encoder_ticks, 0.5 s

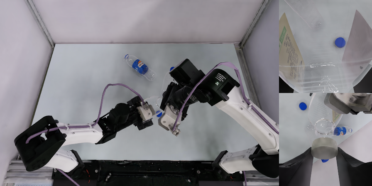R joints 48 78 93 -78 -11 -107, 208 -78 289, 17 45 -88, 35 81 48, 41. L joints -52 81 27 36 0 25, 248 2 118, 57 -76 -31, -80 -44 -40, 80. Camera -175 16 959, 52 2 -86, 1 -100 -2
2589,2940,3107,1159,1925,835,41,1452,2973,2354,2455,2052,2328,80

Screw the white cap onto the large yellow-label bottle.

2588,2943,3077,1193,1927,837,0,1450,2973,2355,2448,2045,2326,40
